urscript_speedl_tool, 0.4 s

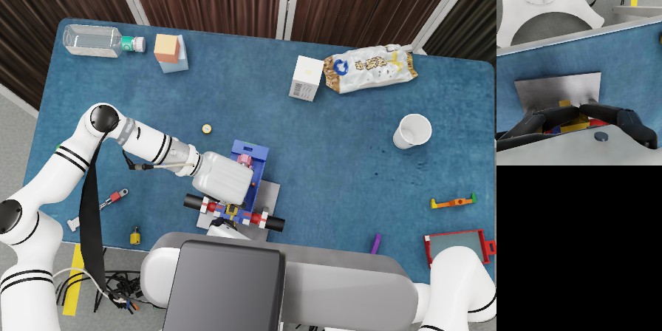R -61 975 48, -15 96 24, -94 -21 26, 0, tips -10 87 124, -7 113 129, -15 88 81, -33 87 76, -52 92 73. L -51 963 133, -6 97 -22, 96 0 -28, 15, tips -7 79 136, -5 118 142, 6 89 89, 23 90 84, 42 97 82. Camera 1105, 0 98 21, 100 0 0

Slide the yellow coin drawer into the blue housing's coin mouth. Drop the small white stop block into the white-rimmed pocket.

speedl(in_tool([0.000, 0.000, 0.000, 0.00, 0.00, 0.00]), a=5) # right
rq_move(255) # right
set_thumb([0.000, 0.000, 0.000]) # right
set_index([0.000, 0.000, 0.000]) # right
set_middle([0.000, 0.000, 0.000]) # right
set_ring([0.000, 0.000, 0.000]) # right
set_little([0.000, 0.000, 0.000]) # right
speedl(in_tool([-0.001, -0.001, -0.001, 0.00, 0.02, 0.00]), a=5) # left
rq_move(173) # left
set_thumb([0.000, -0.012, 0.004]) # left
set_index([0.000, 0.011, 0.005]) # left
set_middle([0.000, 0.000, 0.000]) # left
set_ring([0.000, 0.000, 0.000]) # left
set_little([0.000, 0.000, 0.000]) # left
